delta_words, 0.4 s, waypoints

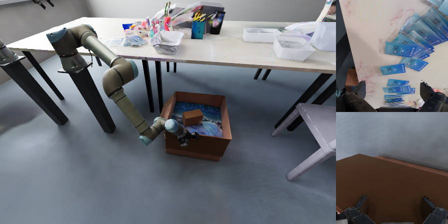R 164 881 553, 52 83 18, -85 52 7, 87. L -969 176 1376, 57 82 -8, 14 0 99, 87. Camera 450, -2 72 69, 100 2 0

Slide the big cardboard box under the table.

R right 5 up 5 away 14 ccw 1 open 1 L right 0 tipaway 0 close 1
